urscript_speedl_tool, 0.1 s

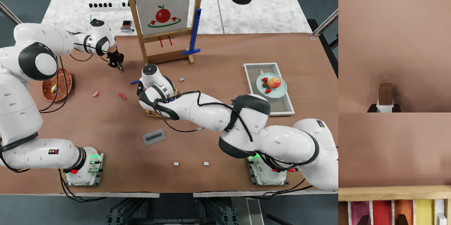R -108 902 434, -4 100 3, 9 -3 100, 30. L -386 899 717, 0 100 0, 66 0 75, 16. Camera 928, -1 93 36, 100 1 0

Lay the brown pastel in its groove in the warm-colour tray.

speedl(in_tool([-0.018, 0.027, -0.073, -0.06, 0.10, 0.11]), a=5) # right
rq_move(123) # right
speedl(in_tool([-0.041, -0.006, -0.108, 0.01, 0.01, 0.03]), a=5) # left
rq_move(255) # left
